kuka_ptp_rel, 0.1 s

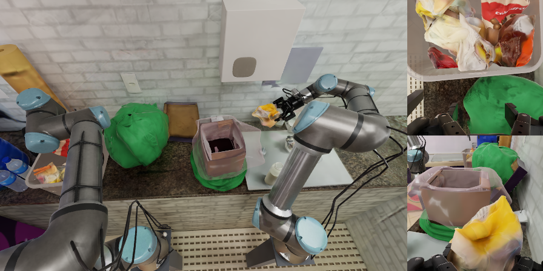R joints 58 -61 75 -61 -53 33, 594 -331 224, -14 81 -57, 98 17 0, 80. L joints 109 -100 106 -107 -94 109, 398 571 310, 21 -1 -98, 98 0 21, 70. Camera -116 73 967, 62 -2 -78, -4 -100 -1

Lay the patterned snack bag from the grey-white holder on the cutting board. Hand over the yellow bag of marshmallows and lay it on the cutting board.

R: PTP_REL {A1 0.22, A2 1.48, A3 2.01, A4 -3.62, A5 0.13, A6 0.21}
R: GRIP(80.2)
L: PTP_REL {A1 1.22, A2 1.09, A3 -0.25, A4 -0.73, A5 -0.23, A6 1.20}
L: GRIP(69.9)
